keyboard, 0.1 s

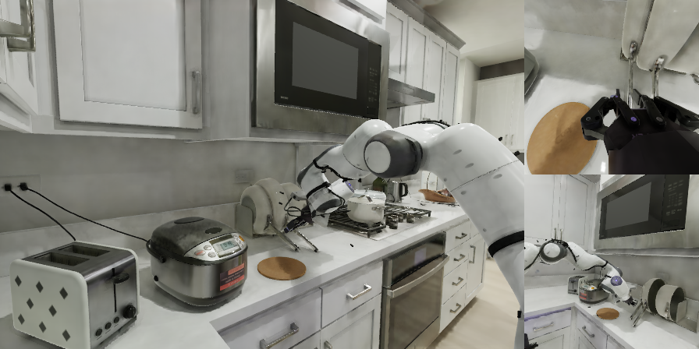R 122 340 1108, -60 64 49, 64 1 77, 33. Camera 440, 0 9 100, 100 -1 0

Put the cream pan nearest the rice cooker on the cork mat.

> a1 f2 w3
